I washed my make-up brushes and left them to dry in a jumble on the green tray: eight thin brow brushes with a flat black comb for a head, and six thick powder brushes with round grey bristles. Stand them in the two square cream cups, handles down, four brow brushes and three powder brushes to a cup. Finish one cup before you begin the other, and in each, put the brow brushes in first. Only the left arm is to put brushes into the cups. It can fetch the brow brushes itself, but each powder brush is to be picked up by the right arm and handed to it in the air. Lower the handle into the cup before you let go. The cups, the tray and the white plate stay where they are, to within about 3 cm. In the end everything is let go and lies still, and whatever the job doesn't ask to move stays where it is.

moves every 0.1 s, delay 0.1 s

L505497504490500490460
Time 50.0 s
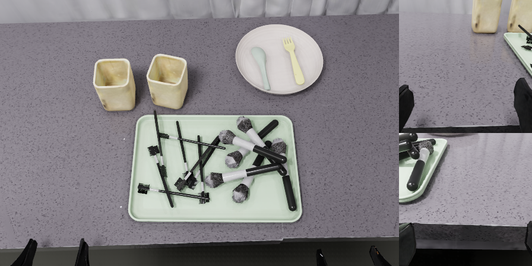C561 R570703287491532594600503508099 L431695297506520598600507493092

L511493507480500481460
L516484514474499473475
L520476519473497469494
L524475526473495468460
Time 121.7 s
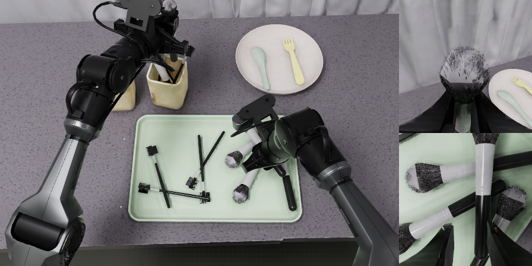C561 R535689336490597522584496554029 L487644395542534584589505454018

R513511510502500492500 L499494499
R513511510502500492500 L499496499
R511509509502499493500
R507505508502499496500
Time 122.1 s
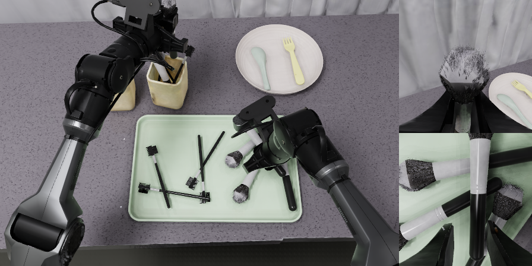C561 R537691337495598521584493554029 L487642394542533584588505454018

R504501506502499498500
R502499504
R502499502
R501499501
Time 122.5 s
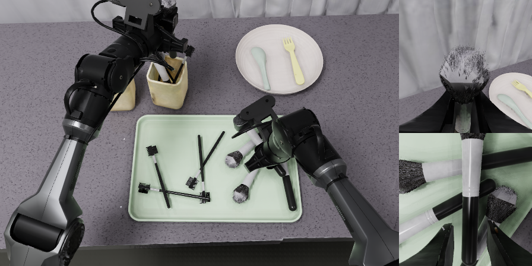C561 R538691338496597523583490554029 L487642394542533584588506453018

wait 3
R500512502 L500514500
R500525505 L500527500498500500490
R500527504 L500540501
R500522503 L501547502498500501490
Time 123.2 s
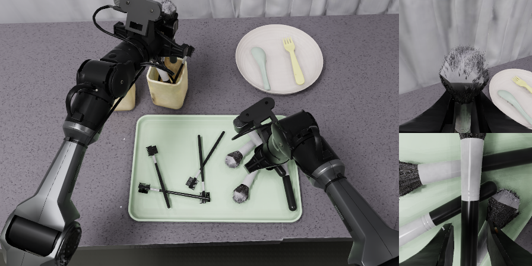C561 R538697339496597523583490554029 L487649394542535583588505453018

R499511502 L500545502
R499504501 L500542501499499501490
L500538500499499501490
L500537500498500500490
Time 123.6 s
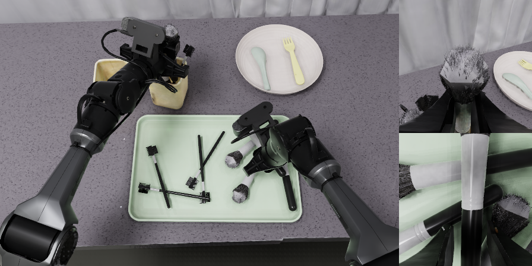C561 R538699340496597523583490555029 L487665394541537583589505454018

L502532499
L502533500
L501530500497500502490
L501526500497500503490
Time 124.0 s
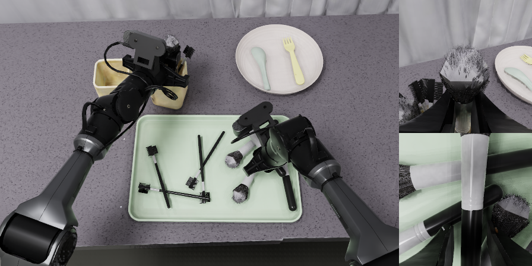C561 R538699340496597523583490555029 L487671394541535584589505454018

L502522500496501502490
L503519499496502502490
R500501499499500500471 L504517499496502502518
R500501499499500500471 L503515499496501501518
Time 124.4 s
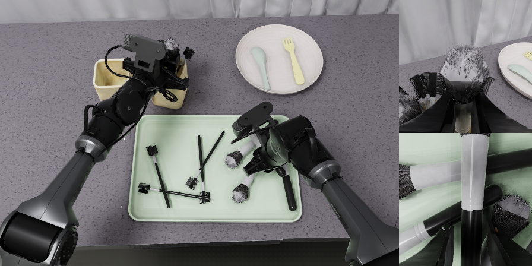C561 R538700339496597523583490555017 L487672394541536584589506454021

R500500500499500500484 L503515499496501501514
R500500500500500500484 L503515499496501501500
R500500500500500500484 L503514499497502501500
L503511498497502501500
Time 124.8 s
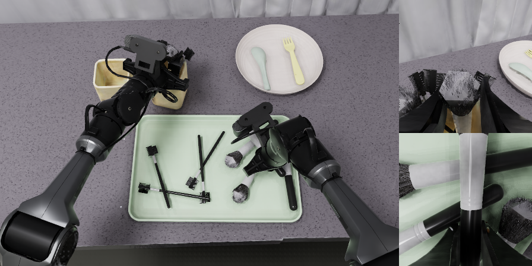C561 R538700339496597523583490555017 L487674394541537583589505454035

L503507498
R500495500 L499502494
R500491500 L497499490
R500479499 L492496483
